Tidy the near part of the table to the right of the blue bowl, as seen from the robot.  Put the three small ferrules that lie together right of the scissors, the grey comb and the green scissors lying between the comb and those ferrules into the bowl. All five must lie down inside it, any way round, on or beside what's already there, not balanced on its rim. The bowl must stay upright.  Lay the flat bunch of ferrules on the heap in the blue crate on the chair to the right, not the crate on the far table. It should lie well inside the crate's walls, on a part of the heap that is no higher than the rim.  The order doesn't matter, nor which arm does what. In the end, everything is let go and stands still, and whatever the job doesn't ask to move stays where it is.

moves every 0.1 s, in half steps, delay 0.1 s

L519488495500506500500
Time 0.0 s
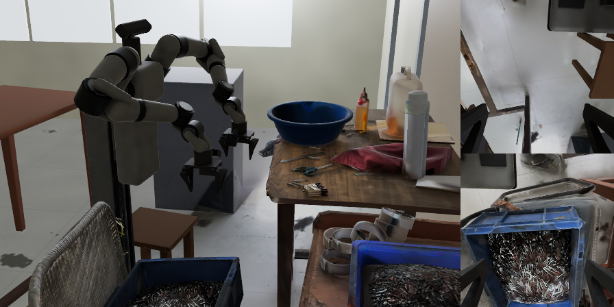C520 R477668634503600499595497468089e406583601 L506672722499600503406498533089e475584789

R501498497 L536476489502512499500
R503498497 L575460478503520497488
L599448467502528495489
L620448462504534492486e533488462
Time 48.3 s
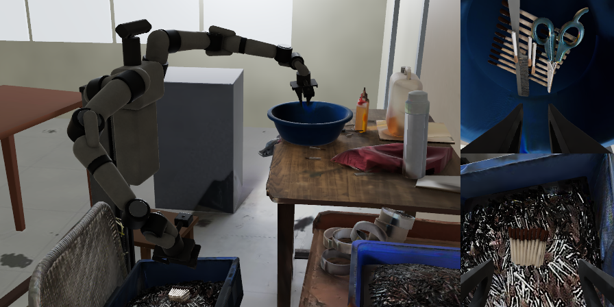C520 R462701582516586549595500468078e400603598 L576640788510598518401511494023e481572780

hold
hold
hold
hold
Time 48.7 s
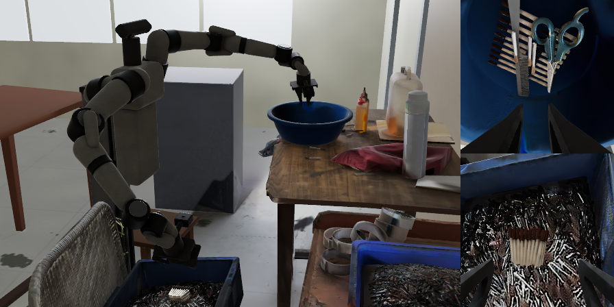C520 R462701582516586549595500468078e400603598 L576640788510598518401511494023e481572780

done
